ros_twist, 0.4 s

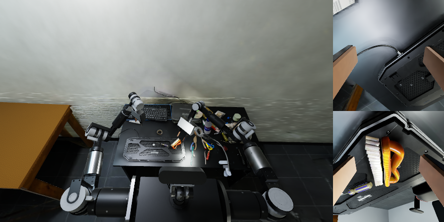R 490 -64 81, -36 30 -88, -71 -70 5, 59. L 570 277 161, 0 0 -100, -64 -76 0, 59. Camera -112 61 1129, 64 0 -77, 2 -100 2

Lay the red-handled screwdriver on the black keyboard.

right_twist: {linear: {x: 0.071, y: -0.219, z: 0.140}, angular: {x: -0.25, y: -0.41, z: 0.79}}
right_gripper: {position: 0.058}
left_twist: {linear: {x: 0.000, y: 0.000, z: 0.000}, angular: {x: 0.00, y: 0.00, z: 0.00}}
left_gripper: {position: 0.060}
